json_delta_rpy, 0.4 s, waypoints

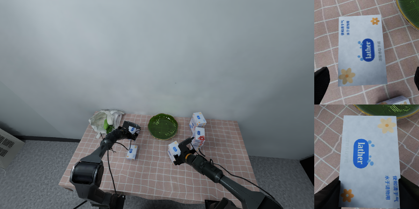R 259 -93 141, 46 30 -83, 57 -82 3, 56. L 394 246 119, 54 -18 -82, -33 -94 -1, 99. Camera -43 29 962, 65 4 -76, 7 -100 1

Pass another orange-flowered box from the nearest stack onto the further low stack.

{"right": {"position": {"x": 47.0, "y": 7.8, "z": 37.2}, "rotation": {"roll": -2.1, "pitch": -5.3, "yaw": 25.9}, "grip": 0.15}, "left": {"position": {"x": -31.8, "y": -91.9, "z": 75.4}, "rotation": {"roll": 5.1, "pitch": -3.9, "yaw": -27.3}, "grip": 1.00}}
